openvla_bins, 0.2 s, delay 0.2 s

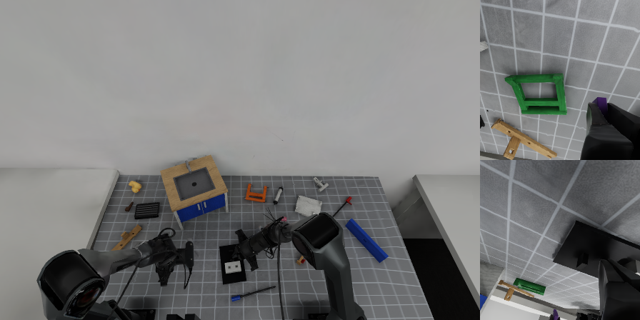R -17 353 929, -58 53 62, 39 84 -37, 0. L -254 362 856, -24 56 79, 9 82 -56, 10. Camera 965, 0 -63 -78

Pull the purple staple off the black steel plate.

128 128 128 128 128 128 0 111 134 129 124 115 140 0
